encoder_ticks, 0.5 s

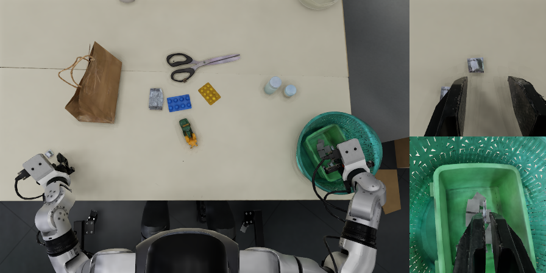R joints 13 -81 -23 11 39 32 45, 250 -406 104, 63 3 -78, 34 -91 24, 3. L joints 7 37 35 -19 -66 57 34, 229 380 36, 62 44 -65, 60 -80 2, 36. Camera 163 4 855, 17 -6 -98, 0 -100 6
2200,1130,1784,2172,2495,2416,2558,3,2128,2467,2451,1833,1296,2694,2434,36

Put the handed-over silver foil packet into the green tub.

2215,1129,1782,2175,2485,2415,2557,0,2131,2480,2466,1840,1290,2705,2441,36
